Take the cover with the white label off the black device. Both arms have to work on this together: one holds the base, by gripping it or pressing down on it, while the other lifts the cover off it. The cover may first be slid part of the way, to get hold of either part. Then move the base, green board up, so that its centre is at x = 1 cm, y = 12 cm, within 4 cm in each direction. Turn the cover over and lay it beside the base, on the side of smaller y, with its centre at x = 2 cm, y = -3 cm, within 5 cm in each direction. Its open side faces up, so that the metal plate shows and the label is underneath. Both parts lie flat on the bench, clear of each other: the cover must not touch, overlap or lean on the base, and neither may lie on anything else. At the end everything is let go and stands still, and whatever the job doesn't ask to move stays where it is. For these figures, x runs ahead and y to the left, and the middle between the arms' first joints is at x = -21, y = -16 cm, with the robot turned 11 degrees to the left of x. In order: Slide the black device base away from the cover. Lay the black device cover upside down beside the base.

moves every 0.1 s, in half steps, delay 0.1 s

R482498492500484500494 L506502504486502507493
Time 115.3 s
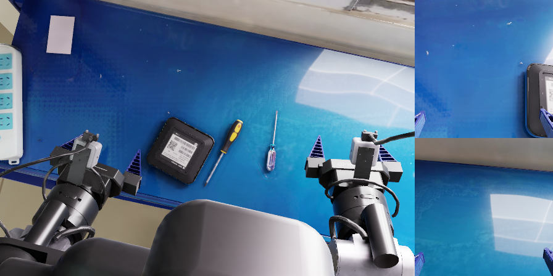C581 R569760293505557582600499494104e557716171 L457762292529558576594498466104e419700180

R463498482501466502494 L509506507473506512493
R451498471503460501490 L517494522471506513489e485566578
R443498468502462499493 L518498521471506515493
R435498464501462502490 L524496523473508514489
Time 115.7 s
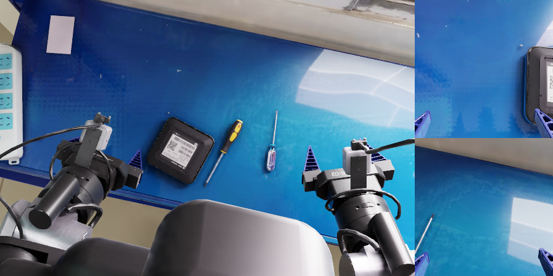C581 R561759289487556582599499517094e570710168 L458764292524575561593500463093e418709191

R434494465501464502493e574456493 L523500521473506512493e496560627
R456500474500476500500 L518498519484504508500e487534597
R450498474501476502493 L515502518483506511492
R439496469501470502493 L518510513473506512492
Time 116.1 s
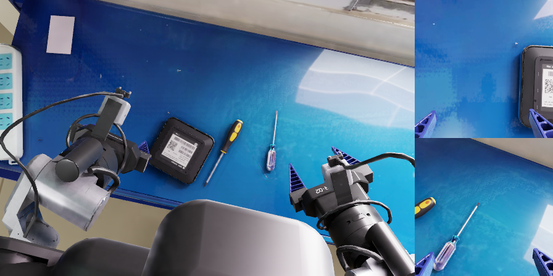C581 R549758283468555577592500538084e583703167 L462764295519587546591501459082e417719212

R452496475501476502500 L518502519482504509500
R456496478501476502493 L515502516482504509493e498504592
R450496476501472502493 L512506510478504510493e496496602
R456496478500474500500 L509502518483504511500
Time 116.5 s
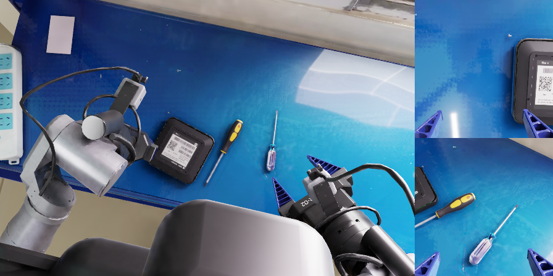C581 R539757278454554570584501555075e592698169 L465766297514594530590500457072e420722232

R465498481500478500493 L510504509482504509493
R470498483503478501494 L509504507482504509493e458458605
R475500486503482501500 L500504511487504511500e464456592
R481502490500486500500 L502502510490504508500
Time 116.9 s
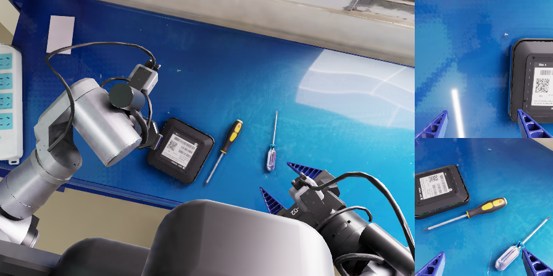C581 R532756274442553562573500568067e600694175 L467766299509598517589500454064e416718250

R484500491500488500500 L502502506491504505500
R487500494500486500493 L501502504489502506493e495472549
R486500492500484500493 L501502502486502507493e493466556
R490500495500484500500 L500502506486504509500
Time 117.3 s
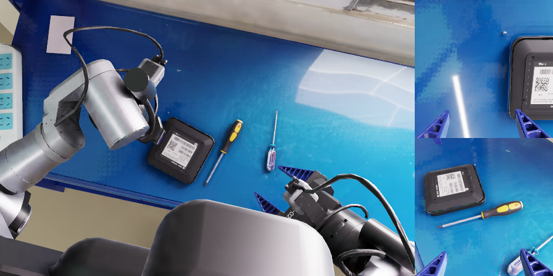C581 R529756272436553556566500575063e604691180 L468767299505599509588500452059e415713261

R489500493500484500500 L500502506488502509500
R492502495500486500500 L500502504488502507500
R494502496500492500500 L497500503493500505500e499480526
L496500501e493488511
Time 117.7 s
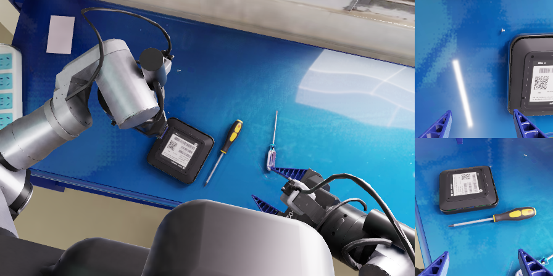C581 R527756271431553550558500581061e609688187 L469767300501600500587499451057e417708268

hold
hold
hold
R493504498512492493500 L505526496500500500485
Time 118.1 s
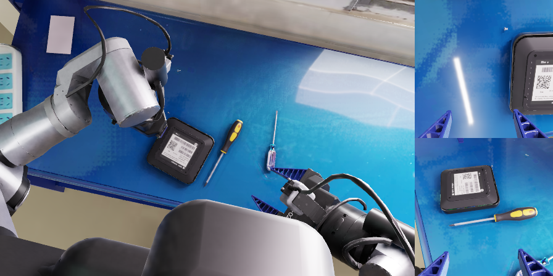C581 R526756271431553549558500582061e609688187 L468767300500600500587500451057e417707270

R484506497525484486500 L509550490500500500485
R476510494528482483494 L511558483498500501476e495500498
R476510492528482483494 L511554485498500501483e493494505
R473510491526482484494 L504536492500500500491
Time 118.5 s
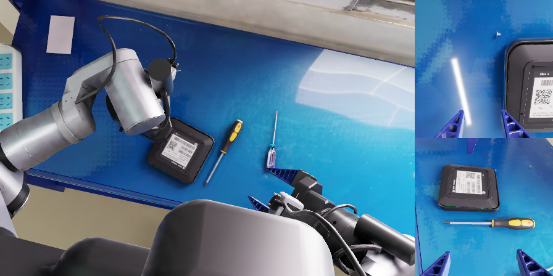C581 R524757271431551551547479586057e607690186 L471776298501600500587499451031e417708269

R471512492526482484500 L504524494
R469514492526482484495e495514508 L509512495
R469516492528482483500e497512514 L514506491e503486518
R470514494526482484495 L515502490e502482523
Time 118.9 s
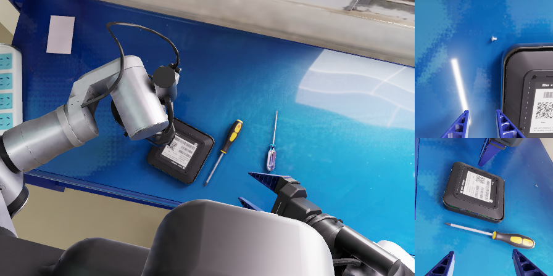C581 R518760270430550552531457584051e605694186 L472780297501600500588499452026e417708269

R474512495519486489500 L511498496
R480508499517490489500 L511500496
R489506500509494495500 L509500496
R490506497506496498500e505500513 L505500496e499486515
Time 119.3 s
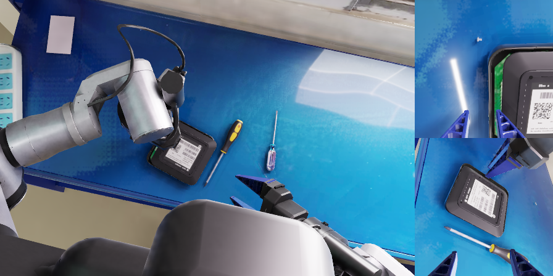C581 R513762269430548552519442579047e603697186 L475780296501600500588499452026e417706272

R491506499511494494500e506500517 L505500496e499482520
R488506496510492492500
R488506496509492495500 L504500499
R487506499511492494500 L504500499
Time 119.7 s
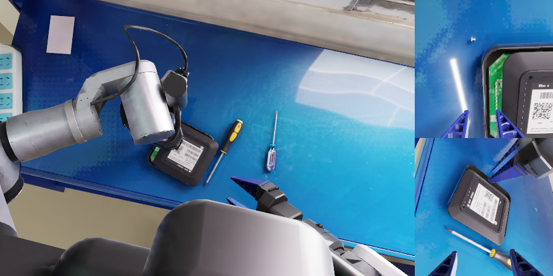C581 R511763269429548552513437576047e603698188 L475780296501600500588499452026e417704274

R489506500509496495500 L504500499
R496502500 Le500488513
Re504498505 Le500488513
Re505498509
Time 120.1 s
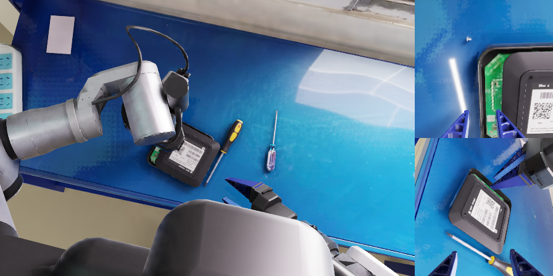C581 R510764269429547553510433574047e602699188 L476780295501600500588499452026e417703275

hold
hold
hold
hold
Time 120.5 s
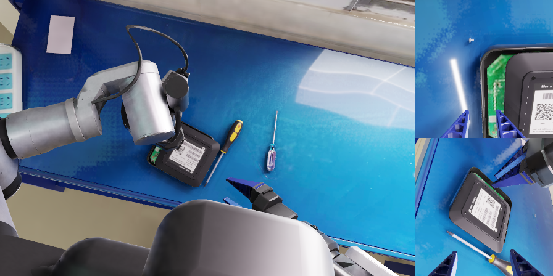C581 R510764268429548552509433574047e602699189 L476780295501600500587499452026e417703275

hold
hold
hold
R485508501512490493494 L500504500500500500488
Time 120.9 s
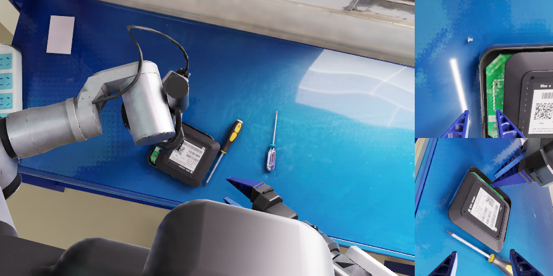C581 R510764269429547553510433574047e602699189 L476780295501600500587499452026e417702275

R474514499524482485494 L500508500500500500488
R470518499528482483494 L500510500501500502493
R470518499528482483500 L499510498
R470520499526482484500 L501506497
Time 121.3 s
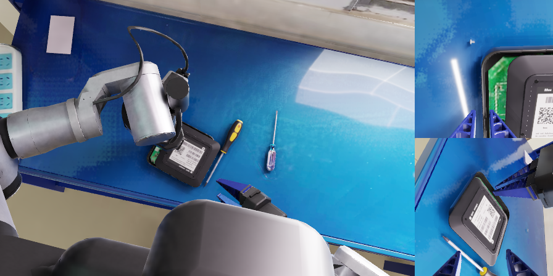C581 R505766269428546553494421561040e599703190 L476781296500600500588500452014e417702275

R470520500526482484500 Le499490509
R474518504528482483494 L501502497499500498486e498488511
R475518503527482481494 L499500503500502500486
R476518505527482481494e488516519 L487498499500506500495
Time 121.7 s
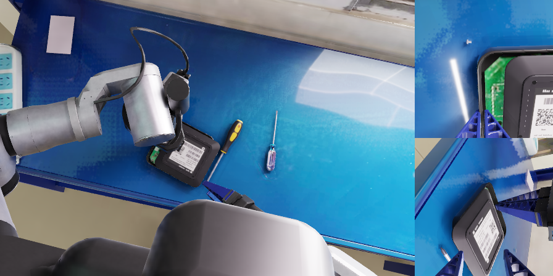C581 R500770269427545552476412542035e595707191 L476782295501600500587500452006e417701276

R476516505528480483500e486516520 L473496497500508500495
R481518505517488489500 L460498496500508500495
R486516507 L459498494500508500495
R488512507 L463498492
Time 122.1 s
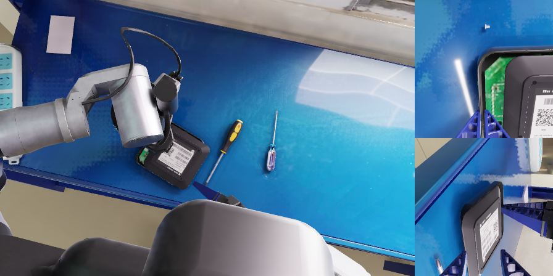C581 R495773271426544551464410525031e592710194 L470782295500600500585500447006e412699275

R493508505 L480498497
R491510505 L484500497499504498495
R488512507e494508517 L484502497499508498495
R488510507e494508517 L482502498500506500495
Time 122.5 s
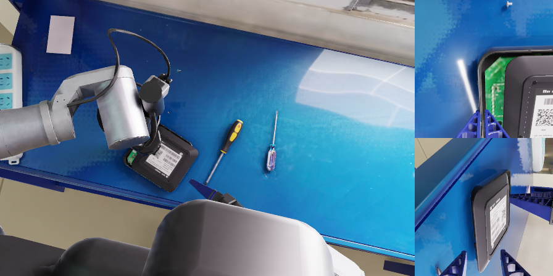C581 R494775272426544552464410526031e589712195 L464782294500600500583500444006e408698274

R491508504 L489500498
R493508505 L495500498
R493510505
R493508505
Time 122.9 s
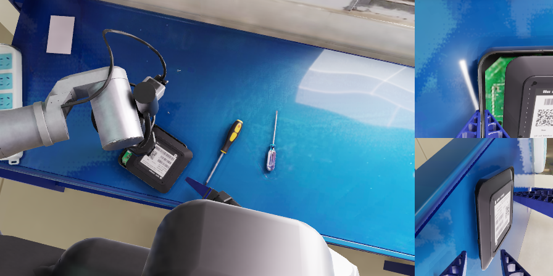C581 R492777273426544552464410525031e588714197 L463782294500600500582500443006e406697273

R497504503 L499500498499502498540
L499500498499502498540
L499500498500500500536
L502500499500500500516
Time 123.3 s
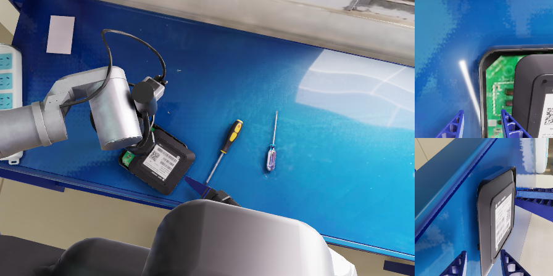C581 R491778273426544552464410525031e587714197 L462782294500600500582500443041e406696273

L502500499500500500505
hold
hold
hold
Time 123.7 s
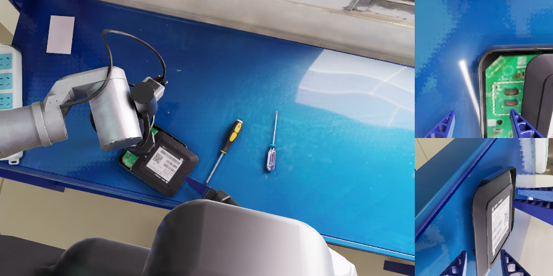C581 R491778274426544551464410525031e587714197 L462782294500600500582500443051e406696273

L500500500500500500460
L500500500500500500460
L500500500500500500463
L500500500500500500482
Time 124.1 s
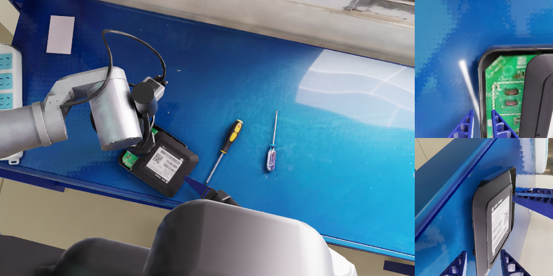C581 R491778274426544551464410525031e587714197 L462782294500600500582500443012e406696273

L500500500500500500495
L500500500500500500495
L500500500500500500495
L500496500
L500492500
L500494500
L499496503
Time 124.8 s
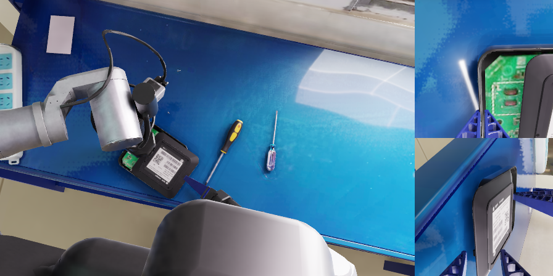C581 R491778274426544551464410525031e587714197 L463781293500600500582500442006e406696273

L499498503
L499498503
L499498503
L499498503
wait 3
R485504510
R472506521
R468506523
R473510519
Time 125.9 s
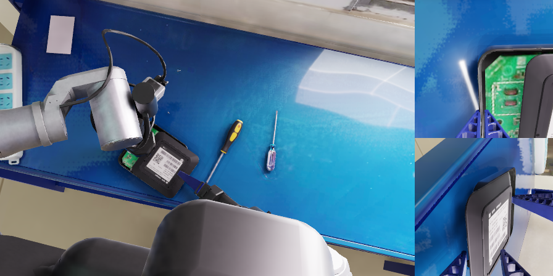C581 R488778277426543552464410525031e585716200 L463781294500600500582500443006e406696273

R483508511
R493504503
hold
hold
